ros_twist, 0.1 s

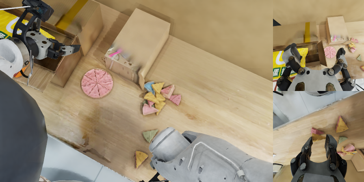R 309 -162 44, 0 1 -100, 31 95 1, 43. L 465 253 215, 82 -10 -56, -12 -99 0, 120. Camera 154 -152 965, 33 18 -93, 48 -88 0

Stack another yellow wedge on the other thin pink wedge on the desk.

right_twist: {linear: {x: -0.005, y: -0.003, z: -0.012}, angular: {x: 0.04, y: -0.01, z: -0.19}}
right_gripper: {position: 0.032}
left_twist: {linear: {x: 0.000, y: 0.000, z: 0.000}, angular: {x: 0.00, y: 0.00, z: 0.00}}
left_gripper: {position: 0.120}
